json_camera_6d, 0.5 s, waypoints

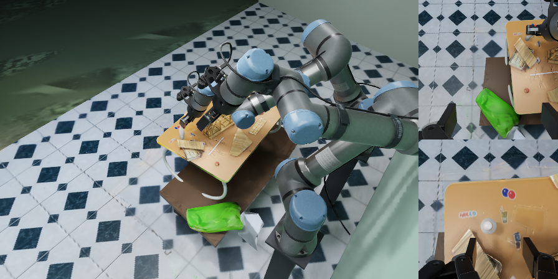R -99 -76 1384, -34 41 85, 63 -56 53, 52. L -1 -59 959, -37 38 85, 63 -57 53, 88. Camera 1073, 0 -69 -73
{"right": {"position": [-0.099, -0.076, 1.384], "rotation": [-0.694, -0.717, 0.067, 0.633, -0.564, 0.530], "gripper": 0.052}, "left": {"position": [-0.001, -0.059, 0.959], "rotation": [-0.682, -0.731, 0.026, 0.631, -0.570, 0.527], "gripper": 0.088}}

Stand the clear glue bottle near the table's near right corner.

{"right": {"position": [-0.129, -0.045, 1.432], "rotation": [-0.705, -0.706, 0.065, 0.633, -0.585, 0.507], "gripper": 0.052}, "left": {"position": [-0.001, -0.059, 0.959], "rotation": [-0.682, -0.731, 0.026, 0.631, -0.570, 0.527], "gripper": 0.088}}
